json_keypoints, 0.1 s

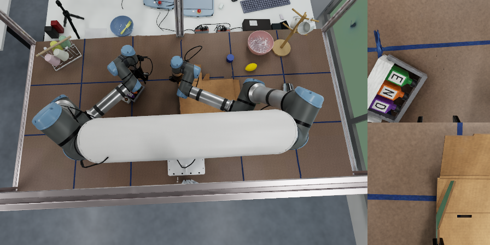R 547 32 63, 0 0 -100, 1 -100 0, 4. L 519 289 149, -24 -10 -97, -5 -99 11, 42. Camera -148 13 1628, 24 0 -97, -5 -100 -1
{"right": {"points": [547.1, 32.3, 182.8, 546.6, 43.9, 62.8, 546.9, 20.3, 62.8]}, "left": {"points": [547.8, 300.6, 265.1, 517.0, 258.2, 152.7, 520.0, 320.1, 145.8]}}

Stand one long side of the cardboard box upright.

{"right": {"points": [598.8, -13.1, 182.9, 601.6, -3.7, 62.9, 594.9, -22.6, 63.0]}, "left": {"points": [582.4, 297.4, 259.8, 541.9, 248.1, 152.8, 529.0, 313.7, 148.4]}}
